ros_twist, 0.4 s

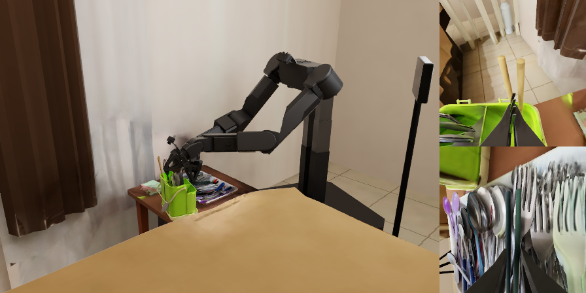R 540 -49 37, 20 62 -76, 18 -78 -60, 16. L 703 98 183, 86 15 -48, 8 -99 -15, 2. Camera 1048 1676 868, -33 -88 -34, -94 35 0

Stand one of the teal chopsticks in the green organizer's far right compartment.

right_twist: {linear: {x: 0.000, y: 0.001, z: 0.003}, angular: {x: 0.00, y: 0.01, z: 0.00}}
right_gripper: {position: 0.000}
left_twist: {linear: {x: 0.001, y: -0.001, z: 0.004}, angular: {x: 0.01, y: 0.00, z: 0.00}}
left_gripper: {position: 0.015}
